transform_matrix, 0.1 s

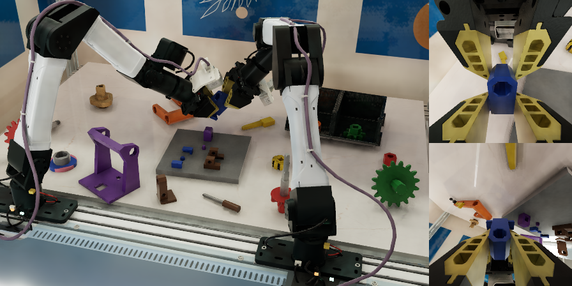R 432 -27 104, -5 63 -78, -85 -44 -30, 30. L 421 6 89, 53 -64 -56, -85 -44 -30, 30. Camera -816 -344 756, 82 23 -52, 27 -96 0
right matrix: 0.530 -0.847 -0.047 0.432 -0.643 -0.437 0.629 -0.027 -0.553 -0.303 -0.776 0.104; gripper: 0.030
left matrix: 0.053 -0.847 0.529 0.421 -0.634 -0.438 -0.638 0.006 0.772 -0.302 -0.560 0.089; gripper: 0.030

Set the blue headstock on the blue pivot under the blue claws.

right matrix: 0.529 -0.847 -0.047 0.432 -0.642 -0.436 0.631 -0.027 -0.555 -0.303 -0.775 0.104; gripper: 0.000
left gripper: 0.050
